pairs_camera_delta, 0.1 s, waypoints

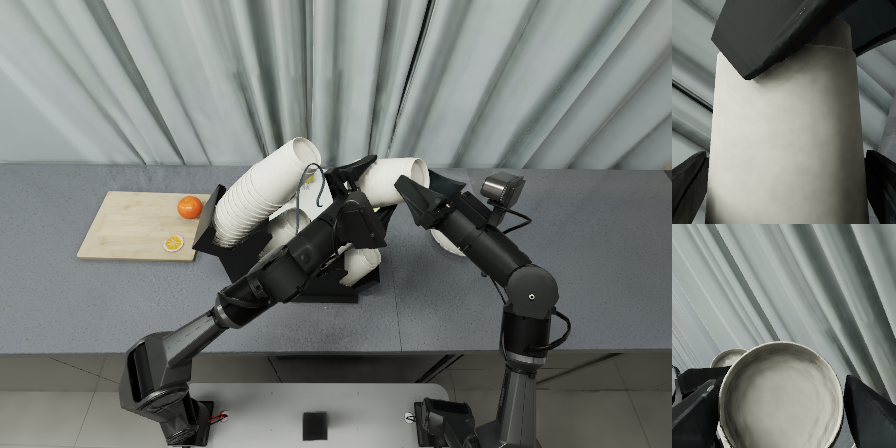R 120 -67 533, -64 -70 32, 63 -24 74, 63. L 71 -64 572, 66 -62 42, 44 77 46, 81. Camera 883, 3 -56 -83

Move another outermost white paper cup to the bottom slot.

R: position x=+2 y=+0 z=+1 rotation rx=+0.6 ry=+0.6 rz=+0.6 grip=-10 | L: position x=-4 y=+2 z=-3 rotation rx=+0.5 ry=-0.4 rz=-0.2 grip=+24
